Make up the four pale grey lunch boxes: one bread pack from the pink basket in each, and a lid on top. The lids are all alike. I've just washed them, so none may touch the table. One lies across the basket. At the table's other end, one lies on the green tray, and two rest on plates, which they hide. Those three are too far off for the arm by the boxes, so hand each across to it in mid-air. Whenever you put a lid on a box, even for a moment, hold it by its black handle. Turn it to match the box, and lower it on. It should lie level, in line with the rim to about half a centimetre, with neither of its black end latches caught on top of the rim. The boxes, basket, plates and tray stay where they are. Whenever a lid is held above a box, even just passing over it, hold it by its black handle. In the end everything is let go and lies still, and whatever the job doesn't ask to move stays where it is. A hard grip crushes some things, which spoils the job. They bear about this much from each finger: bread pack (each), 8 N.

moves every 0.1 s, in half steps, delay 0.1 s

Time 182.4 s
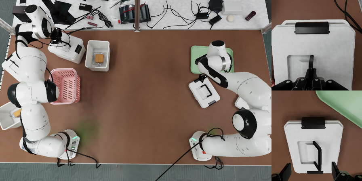C579 R635786323519592465588501548077e630661246 L352774398499600500535500594008e370689281

R522590469 L485516514
R521580474 L493514512
R516562483 L498512510
R514550488 L501512506
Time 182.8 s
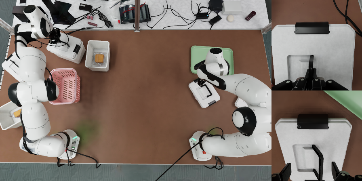C579 R637798317518592464587502549077e631662248 L349776399499600500535501594008e369692283

R512542492500504496500 L503510505
R513538494500504496500 L503510505
R513536494500504496500 L503508505
R512532496500504496500 L503508505
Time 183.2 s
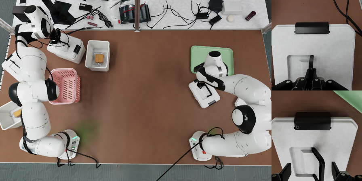C579 R638804315518592465587502549077e631663250 L349778399499600499535501594008e369692283

R511524499500504496500 L501508506
R510518502500504496500 L501512506
R508512503500504496500 L501516506
R507510505500506496500 L503520505
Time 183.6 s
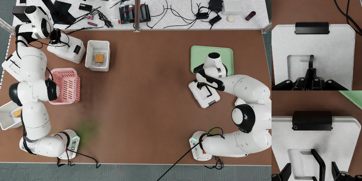C579 R639806314519592465587501549077e632663251 L349778399499600499535501594008e369693283

R507510505500506496500 L503522505
R507510505 L504518507
R507508505 L504512507
R503506505 L504508507
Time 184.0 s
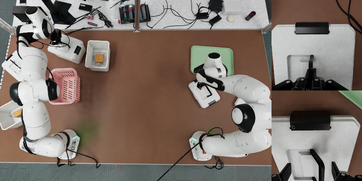C579 R640807314519592465588500548077e632664251 L349780399499600498535502594008e369694284

R501504506 L502506508
R497500508 L502504508
R496498506 L502504508
R497498504 L503506505
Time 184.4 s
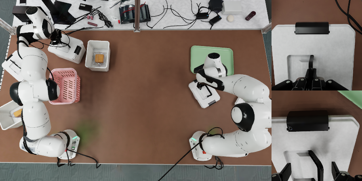C579 R640807314519591464588500547077e632664252 L349781399499600498535502594008e369694284

L501506502
L499504498
hold
hold
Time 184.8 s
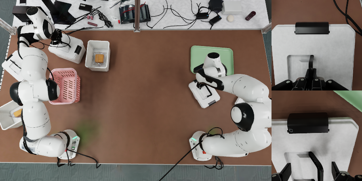C579 R640807315519592465588499547077e631664252 L349781400499600500535500594008e369694284

hold
hold
hold
hold
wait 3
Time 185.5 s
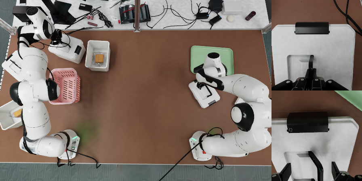C579 R640807315520591464588499547077e631664252 L349782400499600500535500594008e369694284

hold
hold
hold
hold
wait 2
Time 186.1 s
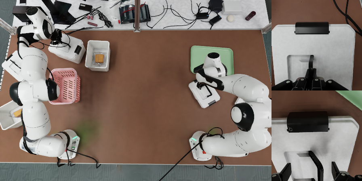C579 R640807315520591464588500547077e631664252 L349781400499600500535500594008e369693284

hold
hold
R500498500500498500460 L500500500498500501540
R500498500500498500460 L500500500498500501540
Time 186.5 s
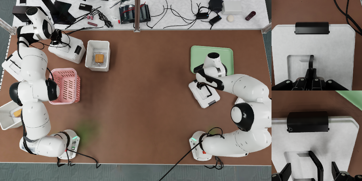C579 R640807315520591464588500547076e631664252 L349781400500600500535500594009e369693284

R500498500500498500460 L500500500498500501540
R500498500500498500460 L500500500498500501532
R500498500500498500460 L500474500498500501523
R500498500500500500460 L502448499498500501514
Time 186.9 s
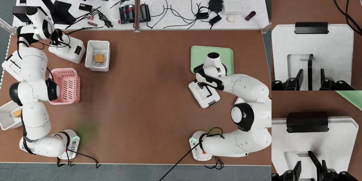C579 R640807315520591464588499547038e631664252 L350781400500600500535500594041e369693283

R500500500498500501468 L520432490498498501505
R499500498499500503478 L538428481498494501500
R500500500501500502488 L558440469498492501500
R500502500501500502492 L574454461499490503500
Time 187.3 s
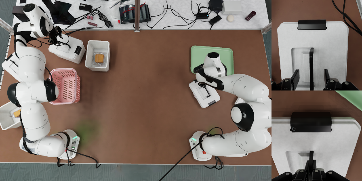C579 R640807315520591464588499547008e631664252 L353772399501600500536500593051e369690281

R500502500501500502492 L583468452497488504500
R500502500501500502492 L582474446497488504500
R500482500 L580478445499488503500
R500464500 L576480447501486502500
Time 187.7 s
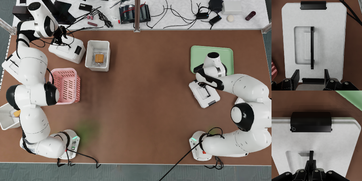C579 R640807315520591464588500548008e631664252 L366766394501600499534501594051e374683276

R494438501501504502492 L574482448501486502500
R487416500501508502492 L573482448502486504500
R463416503501524502492 L574482450502486504500
R444426503501536502492 L574482452504486503500
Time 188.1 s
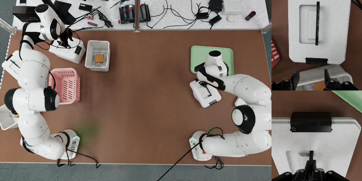C579 R639801315519591464589500546008e631662250 L379762387501600498531502595051e378677270

R427438505500548500492 L574484452504486503500
R416448506499554498492 L574484455504486503500
R411452509499556498492 L574484455504486503500
R409454509499556498492 L574482456504486503500
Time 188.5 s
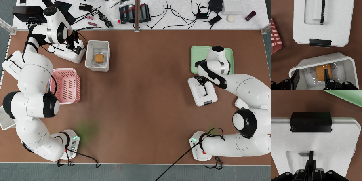C579 R630792317510592461596501527008e630661246 L392759380500600498528502596051e381672264

R407452510498554496492 L574482456504486503500
R407452510498550496492 L574482456503486501500
R407452510498552496492 L573482459503486501500
R406452509499552498492 L573482459504486503500
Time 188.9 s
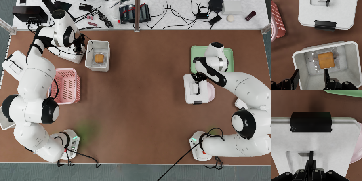C579 R617786319500592460600501503008e629660246 L405756373501600498525502597051e384668258

R408452508499554498492 L572482460504486503500
R408450508496556497492 L574482461504486503500
R408450508496558497492 L574482461504486503500
R408450508496558497492 L573484462504486503500
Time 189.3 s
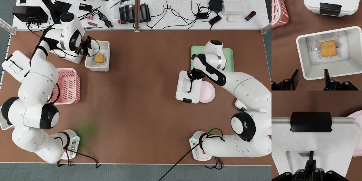C579 R603781321490592461598501478008e627660244 L418753367501600498522502598051e385666254

R408452508496558497492 L572484460504486503500
R408452508496556497492 L572482460503486501500
R408452508499556498492 L572482460503486501500
R407454510499558498492 L573482462501484502500
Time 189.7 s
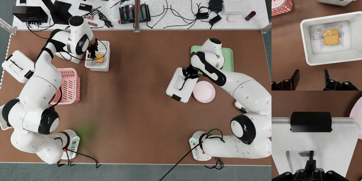C579 R590775322481591464589501454008e626659242 L431750360501600499519501598051e387664251

R406454513501558497492 L572482460502484504500
R408456512501558497492 L572482460502486504500
R408458512499558498492 L573480462502486504500
R409460509499560498492 L573480464500486504500
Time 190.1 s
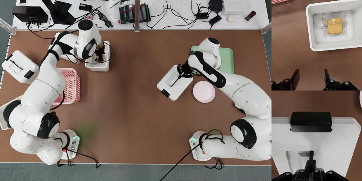C579 R577768325472591470574500433008e625658239 L443747354501600500515500599051e389663248

R411460509500560500492 L573478466500484504500
R411462509500560500492 L574478470500484504500
R411462506499560498492 L577478471502486504500
R413462505499560498492 L578478473502486504500
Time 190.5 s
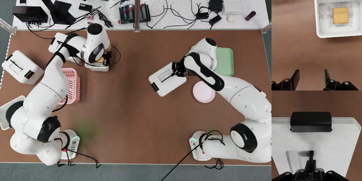C579 R563762327465591478554500416008e623657236 L456744346502600499512501599051e391663245

R412462503499560498492 L579480474502486504500
R414462502500560500492 L580482476501486506500
R414466502500560500492 L581484480501486506500
R414470502498560501492 L585486482503484505500
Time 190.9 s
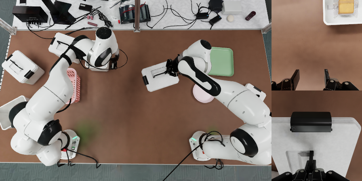C579 R550757330462592488531500405008e621656233 L468739338502600499509501600051e394663244

R411476501498554501492 L587490486503484505500
R411480500498548501492 L589492485503486505500
R411486500498534501492 L589500487501486506500
R410492502498522501492 L592506488501486506500
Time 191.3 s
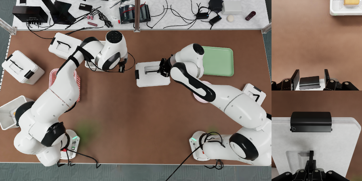C579 R536753330460591497509500400008e619655231 L480736332502600499505501600051e398665244

R408498508500514500492 L589528496503486505500
R404504514500510500492 L588546501503488505500
R427508519498510501492 L563546511503490505500
R429512519498508501492 L549554518503492505500
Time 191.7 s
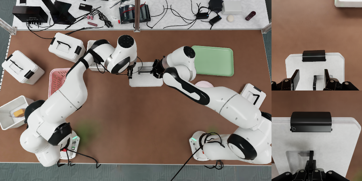C579 R524751328460591499504501400008e617656233 L492738327502600499503501600051e404669245

R436510520497508499492 L538552523504492503500
R437508518497508499492 L532550524504492503500
R443506515498508501492 L529542523503492501500
R458506514498508501492 L527540522504492500500
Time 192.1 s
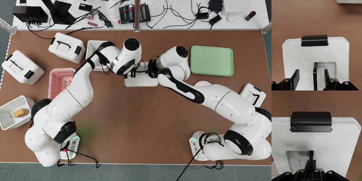C579 R516752329460592499504500400008e614658237 L495744327500600498502502600051e408673247

R473504513498508501492 L526538521504492500500
R485504514498508501492 L522536518504492500500
R487502513500508500492 L520536517504492500500
R487502511500508500492 L517534516503492501500
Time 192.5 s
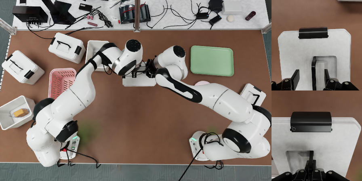C579 R513753329460591498504500400008e613659239 L497748328500600499502501600051e409674247

R487502511500508500492 L516536514503492501500
R488504508 L515536513503492501500
R491504504 L515530513504492498500
R495502503 L513526513504492498500
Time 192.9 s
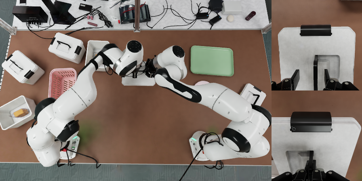C579 R512753330460591500501500400008e613659239 L497751328500600499502501600051e410675248

L511520513502492499500
L510518511503492501500
L510516511503492501500
L510516511503492501500
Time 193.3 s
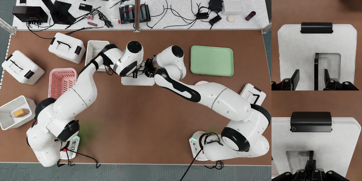C579 R512753330459591500500500400008e612660240 L498752329500600499502501600051e410675248

L510516511503494501500
L507512510
L504506509
L504498507
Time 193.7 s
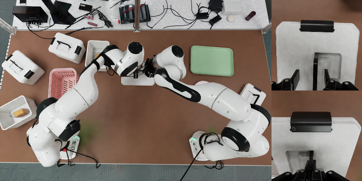C579 R512753330459591500500500400008e612660240 L499754329500600500499500600051e411676248

L503494505
L502494504
hold
hold
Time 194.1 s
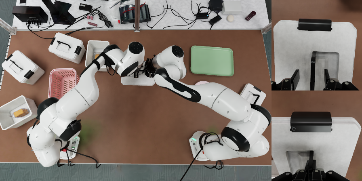C579 R512753330459591500500500400008e612660240 L499754330500600501499499600051e411677248

L498502496
L498502496
L497500495
L498498496
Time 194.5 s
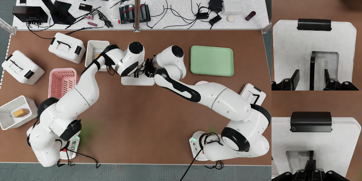C579 R512753330459591500500500400008e612660240 L499754330500600501499499600051e411677249

L498498496
hold
hold
hold
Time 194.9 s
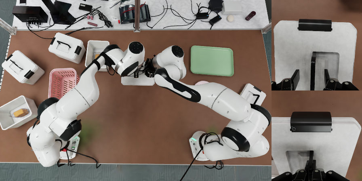C579 R512753330459591500500500400008e612660240 L499754330499600500499500600051e411677249

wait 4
L499500503499500498460
L500498504499500498460
L500500504499500498460
L498500505499502498462
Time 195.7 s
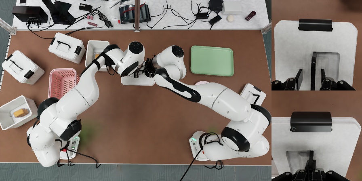C579 R512753330459591500500500400008e612660240 L499754330499600500499500600034e411677249

L498500505500502500472
L498500505500502500481
L499500503499502498490
R504502503 L499500503499502498493
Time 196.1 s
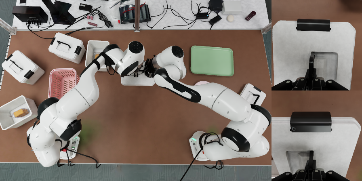C579 R511753330460591500501500400008e612660240 L499754330499600500498500600008e412677249

R504502503 L499500503500502500493
R504502503 L499500503500502500493
R504502503
hold
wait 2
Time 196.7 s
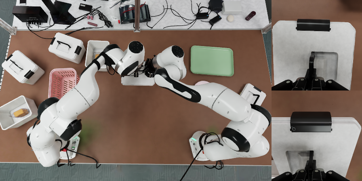C579 R512753330460591500500500400008e612660240 L499754331500600500499500600008e412677249

R503502501500500500540
R502502499500500500540
R502502499500500500540
R496500497500498500540
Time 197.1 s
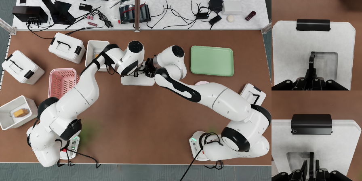C579 R512753331460592500500500400024e612660239 L499754331500600500500500600008e411677249

R504474496500498500540 L504500496
R516450496500498500537 L504500496
R541442493498496501528 L483500497
R564442493498494501518 L462500499
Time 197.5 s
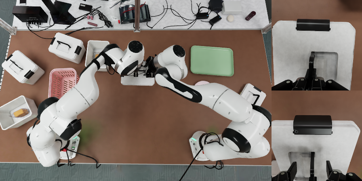C579 R514751331460592500500501400064e613659238 L499754331500600500500500600008e411677249

R580464490498492501508 L432500498
R589486485496490502500 L409498496
R592504479496488502500 L393494495502498499493
R591510477497488504500 L384492491504496498493
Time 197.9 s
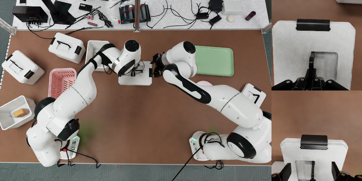C579 R526745331461592499504501400077e617656232 L493755332499600499499501600008e408674248

R590510478497488504500 L380494488504494498493
R589508476497488504500 L380496483504494498493
R589506476497488504500 L379500482504496498493
R587504477497486504500 L382502483504496498493
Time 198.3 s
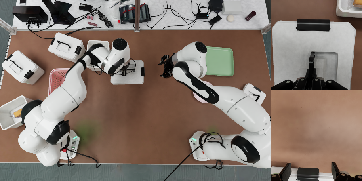C579 R541747330461592497510500400077e621654228 L478754333499600498495502600008e400667245

R585504478497486504500 L382502483504496498493
R585504478498488505500 L383502484506494499493
R584504481498488505500 L385500483506494499493
R584504481500488504500 L386500483505494497493
